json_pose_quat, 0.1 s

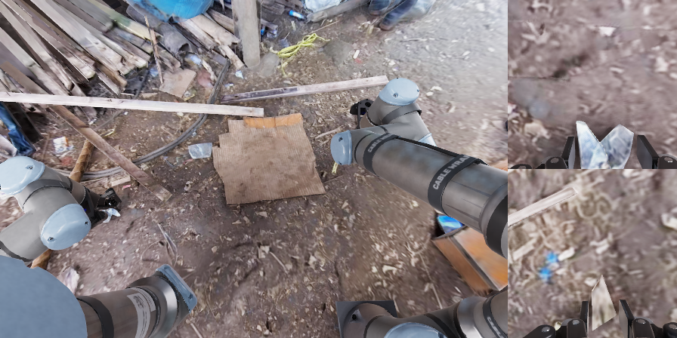R 540 -347 15, 1 0 -100, -6 -100 0, 31. L 333 449 28, 0 0 -100, -60 80 0, 59. Camera 148 7 748, 42 -1 -91, -2 -100 0
{"right": {"position": [0.540, -0.347, 0.015], "rotation": [0.002, -1.000, 0.030, -0.006], "gripper": 0.031}, "left": {"position": [0.333, 0.449, 0.028], "rotation": [0.001, 0.318, -0.948, 0.000], "gripper": 0.059}}

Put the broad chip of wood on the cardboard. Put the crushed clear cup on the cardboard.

{"right": {"position": [0.540, -0.347, 0.014], "rotation": [0.001, -1.000, 0.030, -0.006]}, "left": {"position": [0.333, 0.448, 0.027], "gripper": 0.058}}
